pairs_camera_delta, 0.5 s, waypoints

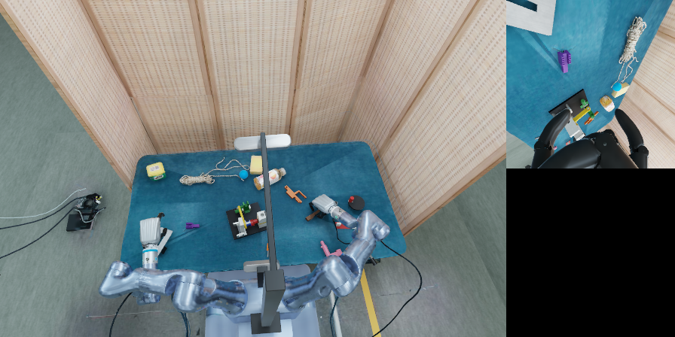R 322 228 1493, -43 70 57, -54 -71 46, 30, tips -31 98 112, -51 121 134, -52 87 95, -55 85 65, -70 83 53. L -390 240 1276, 47 -10 88, -13 -99 -4, 52, tips 25 94 124, 45 133 141, 38 76 82, 48 74 63, 62 70 51. Camera 1406, -1 -54 -84

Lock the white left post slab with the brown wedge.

R: position x=-8 y=+11 z=+10 rotation rx=+0.1 ry=+0.1 rz=+0.2 grip=+5 thumb thumb_x=+0 thumb_y=+0 thumb_z=+0 index index_x=+0 index_y=+0 index_z=+0 | L: position x=+0 y=+0 z=+0 grip=+6 thumb thumb_x=+0 thumb_y=+0 thumb_z=+0 index index_x=+0 index_y=-1 index_z=+0 little little_x=+0 little_y=+0 little_z=+0
